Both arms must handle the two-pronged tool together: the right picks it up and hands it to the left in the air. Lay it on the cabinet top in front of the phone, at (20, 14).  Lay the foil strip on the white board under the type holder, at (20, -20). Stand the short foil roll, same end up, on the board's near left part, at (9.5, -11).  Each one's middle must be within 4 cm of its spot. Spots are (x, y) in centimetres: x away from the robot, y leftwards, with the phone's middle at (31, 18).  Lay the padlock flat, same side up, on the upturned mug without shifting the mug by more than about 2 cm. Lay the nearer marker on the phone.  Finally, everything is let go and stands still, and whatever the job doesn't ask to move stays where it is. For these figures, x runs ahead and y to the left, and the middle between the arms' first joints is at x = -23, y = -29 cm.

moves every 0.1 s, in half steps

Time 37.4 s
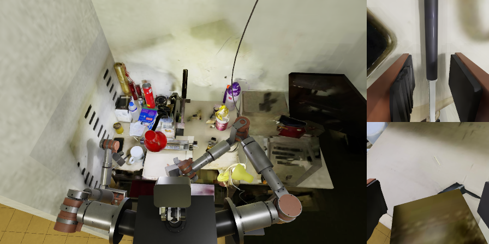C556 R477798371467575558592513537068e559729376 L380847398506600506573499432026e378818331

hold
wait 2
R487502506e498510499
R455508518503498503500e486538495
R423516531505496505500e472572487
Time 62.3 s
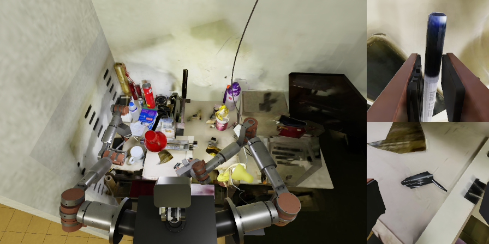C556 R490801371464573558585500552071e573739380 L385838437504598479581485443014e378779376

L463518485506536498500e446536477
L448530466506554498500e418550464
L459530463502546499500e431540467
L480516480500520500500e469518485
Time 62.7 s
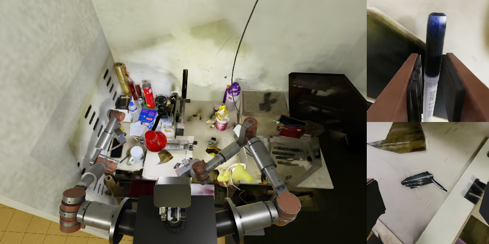C556 R490801371464573558585500552071e573739380 L377843432499598481560485422014e366786371

L495504495
hold
hold
hold
L500500500500500500540
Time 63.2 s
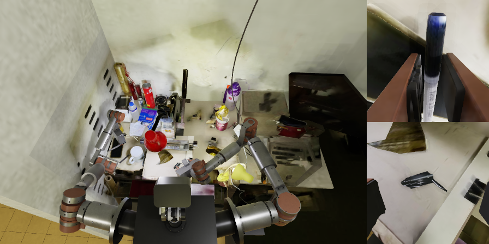C556 R490801371464573558585500552071e573739380 L377843432499598481560485421023e365786371

L500500500500500500540
L500500500500500500540
L500500500500500500518
L500500500500500500505
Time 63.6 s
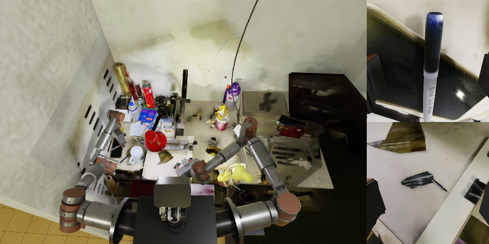C556 R490801371464573558585500552071e573739380 L377843432499598481560485421072e366786371

hold
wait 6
L500482500e499494504
L501444502e499482513
L501436504e502478514
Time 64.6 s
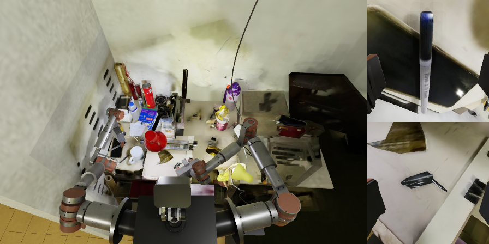C556 R490801371464573558585500552071e573739380 L378836432499598481559485421072e366785372

L500468506e502488508
L501494502
hold
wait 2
L497498503502500501500e500500500
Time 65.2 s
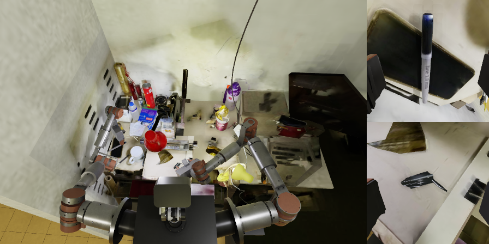C556 R490801371464573558585500552071e573739380 L377834432499598482559486421072e366783373

L493490512508498508500e502504499
L488480524517498516500e505506497
L483466531525498522500e507512494
L483452538534494526500e506516490
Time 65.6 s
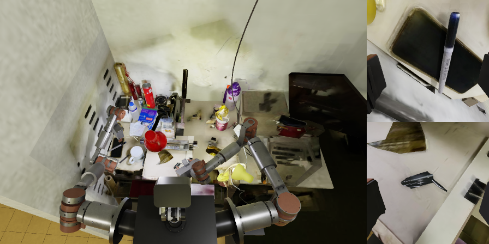C556 R490801371464573558585500552071e573739380 L374828438486599497562506422072e367785372

L487438543541494528500e507518488
L492422541547492529500e509520487
L499406535552490525500e509522485
L505394526557490520500e510524483
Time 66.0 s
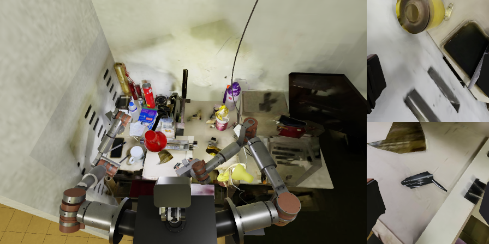C556 R490801371464573558585500552071e573739380 L372809447466589530562546436072e368789369

L510386514560490515500e510526483
L515384500560488509500e510524483
L515384486558488501500e510522483
L512390474553488496500e510520485
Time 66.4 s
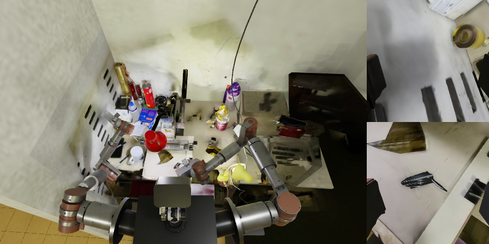C556 R490801371464573558585500552071e573739380 L374784446457566561564570469072e370794365

L508402467548490493500e509518485
L505418464544492493500e507518486
L499436465535492491500e505514486
L499454471525494491500e504510493
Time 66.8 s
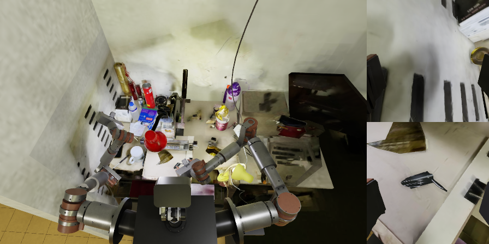C556 R490801371464573558585500552071e573739380 L374767439455548575569572495072e372797363

L500474484513498494500e503506495
L500492494e501502498
hold
hold
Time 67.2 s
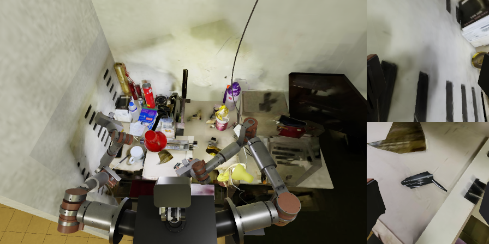C556 R490801371464573558585500552071e573739380 L374765437456546577571571498072e372798362

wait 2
L499504498502498499500e499504496
L495516497506494498500e497516482
L490536494507492496500e495534464
L489556489511490495500e492548446
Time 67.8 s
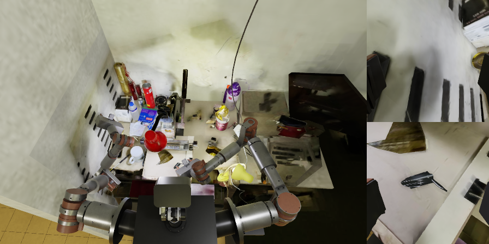C556 R490801371464573558585500552071e573739380 L373770436453543577572569505072e371803356

L487570481515486494500e487558427
L485580473517486493500e487562410
L484586463519486493500e484564393
L485592450521488494500e479562375
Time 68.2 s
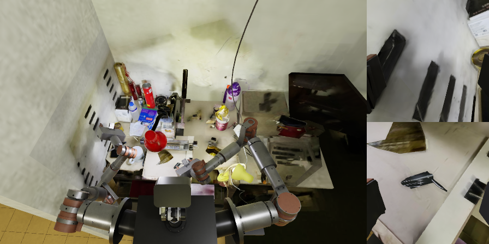C556 R490801371464573558585500552071e573739380 L370785430447533578574562524072e368815336

L488592441522492496500e475556360
L494592431522498496500e474546348
L504588420520502497500e474532339
L512584412518506497500e475516337
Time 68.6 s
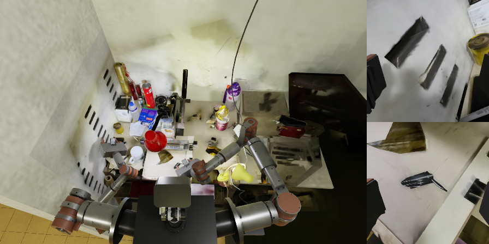C556 R490801371464573558585500552071e573739380 L370802416448520583576554535072e362823305

L523578407515512496500e473502335
L530574401511516495500e474486339
L538568401509520494500e476472347
L544564399504522493500e478462357
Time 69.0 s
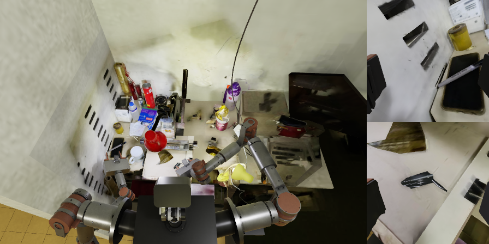C556 R490801371464573558585500552071e573739380 L377816396460514591583547529072e357820273

L547558403500522492500e483454372
L546552409495520491500e485452390
L542544416494518491500e488452408
L535536431496516493500e491456426
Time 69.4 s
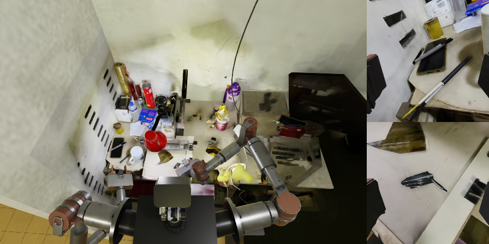C556 R490801371464573558585500552071e573739380 L387825378475517595590541516072e354811252

L525526448497512495500e492466448
L515516469495506497500e496480470
L505506488e499492490
hold
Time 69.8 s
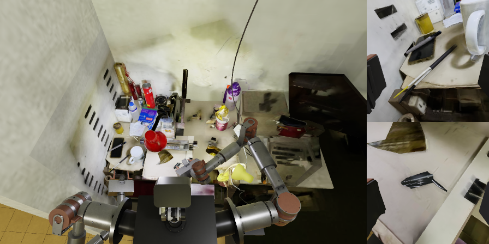C556 R490801371464573558585500552071e573739380 L390829373480520596591540511072e354807245

hold
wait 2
L504502501502500499500e499502504
L514508505505502495500e501506510
L528514511508504490500e503514520
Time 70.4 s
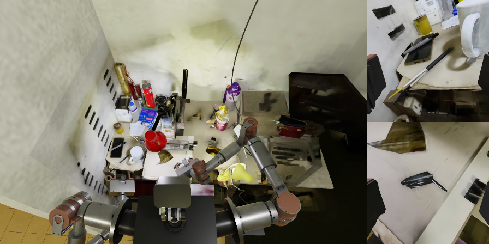C556 R490801371464573558585500552071e573739380 L392830373481518596593536511072e354808247

L539518514509504485500e506520530
L549522520512504482500e510524537
L558524522515506479500e511528543
L562526523515508477500e510528547
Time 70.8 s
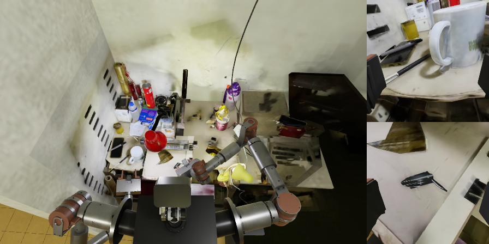C556 R490801371464573558585500552071e573739380 L403835377487512598597521510072e356813255

L562526525514510476500e509526549
L562526525514512476500e510524551
L560526523515512477500e510522551
L555524521513512478500e511520549
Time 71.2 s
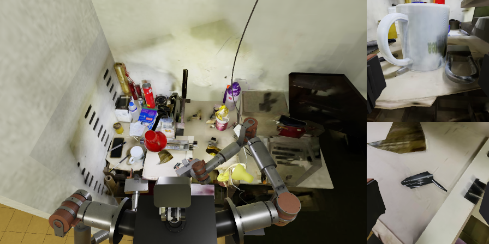C556 R490801371464573558585500552071e573739380 L416841382497503600600501503072e358818265

L548520518509512481500e509516543
L540516516508510483500e507512535
L528512513505508488500e505510528
L517508508503506495500e502504516
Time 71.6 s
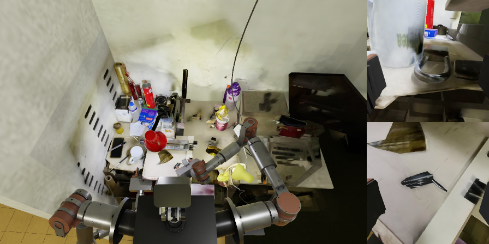C556 R490801371464573558585500552071e573739380 L423844385504498600599491496072e360821271

L507502502e502502506
hold
hold
hold
hold
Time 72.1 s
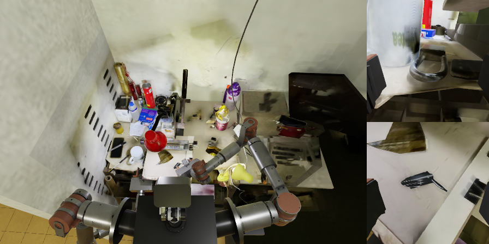C556 R490801371464573558585500552071e573739380 L424844385504498600599490495072e359821272

L500502506501502498482
L499504511501504498482
L499502519500504500493
L500502525
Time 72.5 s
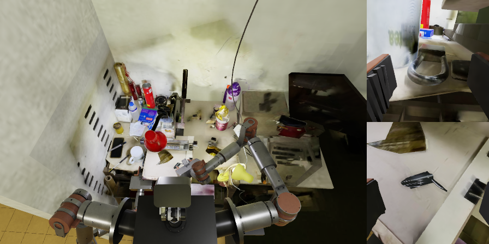C556 R490801371464573558585500552071e573739380 L424844387507497600599489493054e358821275

L501500527
L502498524
L501498520
L501500518
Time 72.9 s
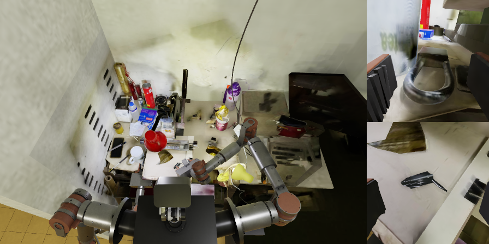C556 R490801371464573558585500552071e573739380 L424844392507497600599489493054e359822278

L500500515
L500500506500500500460
L501500502500500500460
L500500500500500500460
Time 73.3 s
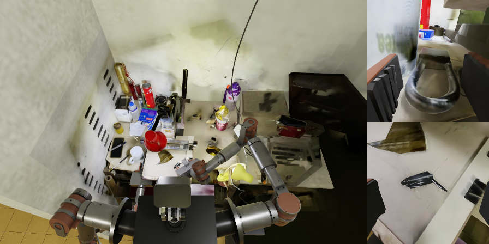C556 R490801371464573558585500552071e573739380 L424844393507497600599489493044e359822279

L500500500500500500460
L500500500500500500460
L498500494
L499500488
L501500487
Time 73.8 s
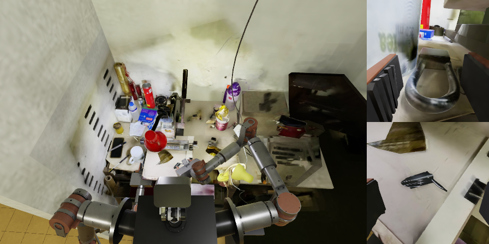C556 R490801371464573558585500552071e573739380 L424844393507497600599489493044e359822278

L501500489
L499500490
L499500490
L500500492
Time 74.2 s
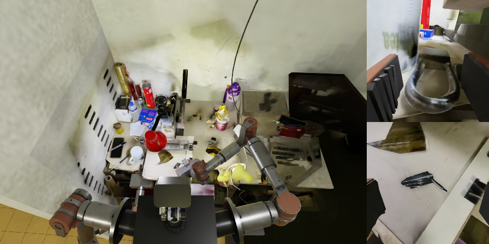C556 R490801371464573558585500552071e573739380 L424844390507497600599489493044e359822277

L500500492
L500500494
L498500494
L498500494
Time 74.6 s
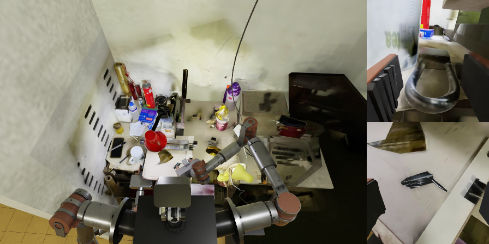C556 R490801371464573558585500552071e573739380 L424844389507497600599489493044e358822276

L500500494
L501500496
L499500496
L498500494
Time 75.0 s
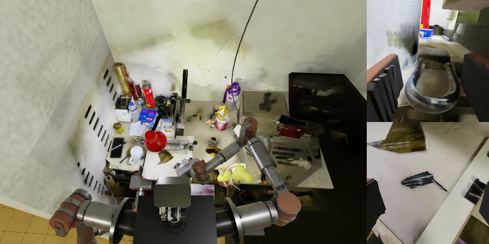C556 R490801371464573558585500552071e573739380 L424844388507497600599489493044e358821275

L500500494
L501500496
L501500496
L499500496
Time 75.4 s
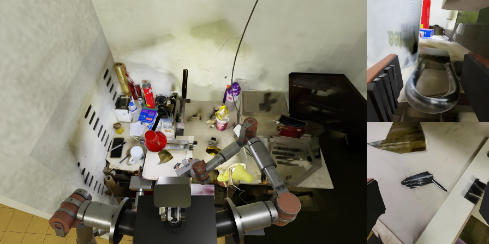C556 R490801371464573558585500552071e573739380 L424844387507497600599489493044e358821274

L498500494
L499500496
hold
hold
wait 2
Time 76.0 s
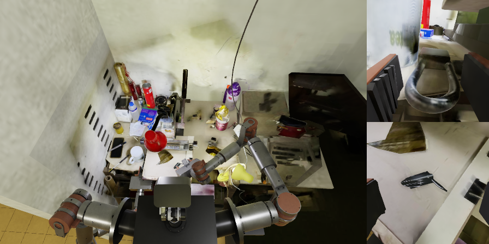C556 R490801371464573558585500552071e573739380 L424844387507497600599489493044e358821273

L500494492501502498490e500496485
L498482478503506495490e498488461
L495480474503506495490e494486456
L494492485e498492478
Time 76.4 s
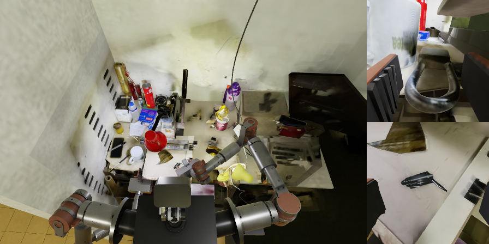C556 R490801371464573558585500552071e573739380 L424842382511496599599487489044e357819268

L497500497
hold
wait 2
L497496480499500496490e499492480
L483482436495496489490e494472431
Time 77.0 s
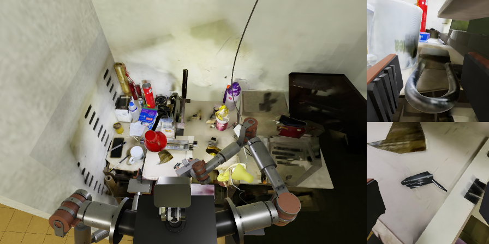C556 R490801371464573558585500552071e573739380 L422840379510496599598485490044e357816263

L464464389490492484490e490442378
L447446365487490481490e487414350
L435436372487486483490e488396352
L436438399491486488490e493398380
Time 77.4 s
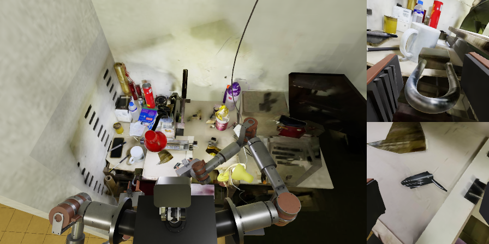C556 R490801371464573558585500552071e573739380 L411828354502503600596472499044e354801237

L454458436494490493490e496428424
L481484476e499470471
L497498495
hold
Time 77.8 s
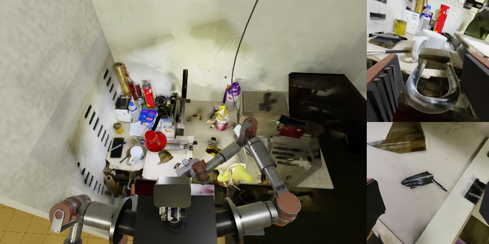C556 R490801371464573558585500552071e573739380 L408825349499505600595470503044e355794230

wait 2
L486480549508500500490e506518515
L456432632524498504490e519552547
L445412643526496505490e521558556
L467446571515496502490e510530530
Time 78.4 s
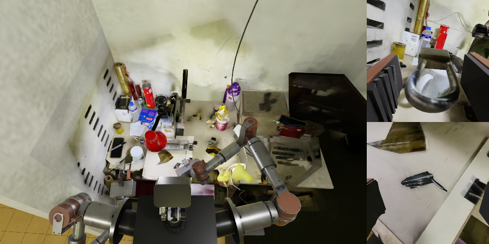C556 R490801371464573558585500552071e573739380 L400813370497491600596472500044e357801237

L493488514
hold
hold
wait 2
L507504512501504502490e498506509
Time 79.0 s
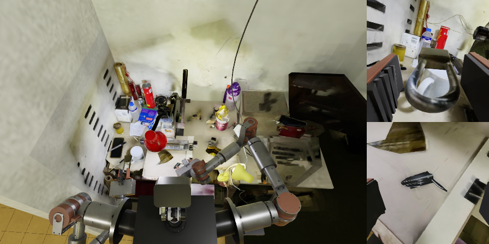C556 R490801371464573558585500552071e573739380 L400813371498491600596472499044e357803238

L522514544503514510490e496524532
L531524577503522518490e497540559
L525530595502522522490e499548573
L512528592501516520490e500542570
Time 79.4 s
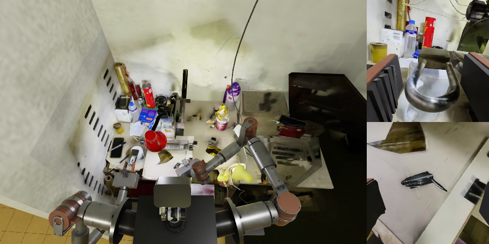C556 R490801371464573558585500552071e573739380 L406819386514492599598484485044e357809248

L502518564500510515490e501528549
L499504527500502506490e499510521
L500500506
hold
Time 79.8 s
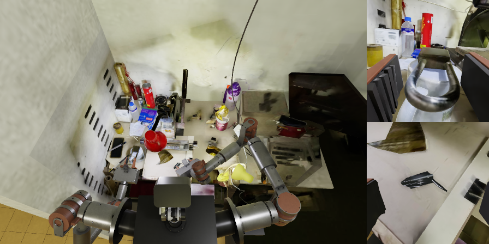C556 R490801371464573558585500552071e573739380 L406821392516493598598489483044e357813254

hold
hold
L500500500500500500528
L500500500500500500528
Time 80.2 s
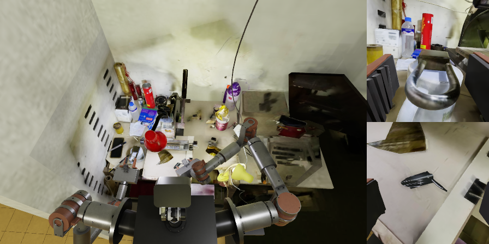C556 R490801371464573558585500552071e573739380 L406820392516492598598489483061e357813254

L500500500500500500520
hold
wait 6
L499480498e504498493
L499444496e521492478
